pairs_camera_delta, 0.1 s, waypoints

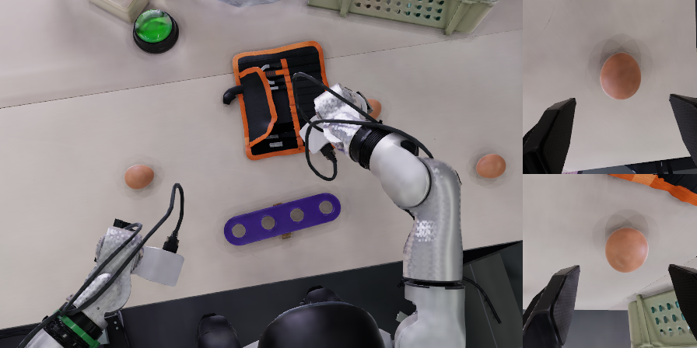R 174 -105 936, 37 -5 93, -53 -83 17, 66. L -228 133 850, -25 19 95, -22 94 -25, 68. Camera 933, 0 -28 -96

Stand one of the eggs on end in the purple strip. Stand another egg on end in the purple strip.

R: position x=+3 y=-12 z=-8 rotation rx=+2.1 ry=+0.5 rz=+0.8 grip=-1 | L: position x=-8 y=+0 z=-1 rotation rx=+0.3 ry=-3.8 rz=+1.0 grip=+1
